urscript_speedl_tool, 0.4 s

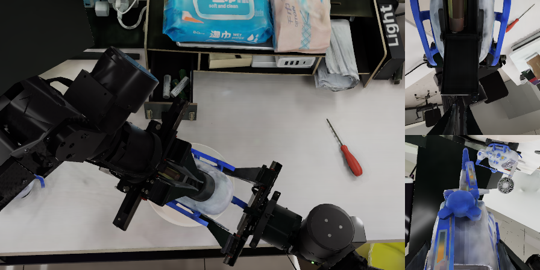R 41 676 248, -88 3 47, -44 31 -85, 68. L 17 566 217, 68 73 -6, 43 -33 84, 10. Camera 849, 4 89 45, 100 -5 0

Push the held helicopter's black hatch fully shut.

speedl(in_tool([0.005, -0.002, 0.000, 0.01, 0.02, 0.01]), a=5) # right
rq_move(172) # right
speedl(in_tool([0.117, 0.000, -0.029, 0.01, 0.14, 0.00]), a=5) # left
rq_move(227) # left
